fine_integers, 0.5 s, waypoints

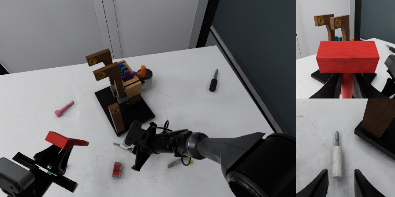R 319 -39 32, 34 57 -75, 87 -50 1, 28. L 277 120 219, 84 -55 -4, -55 -84 -1, 16. Camera 81 -54 646, 57 -9 -81, -16 -99 0
31920,-3881,3240,-22948,-13270,-8779,2765,27703,11990,21936,19390,-5876,18594,1570

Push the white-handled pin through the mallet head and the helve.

32351,-2165,1788,-22562,-13534,-8716,2882,27680,11976,21953,19384,-5849,18582,0
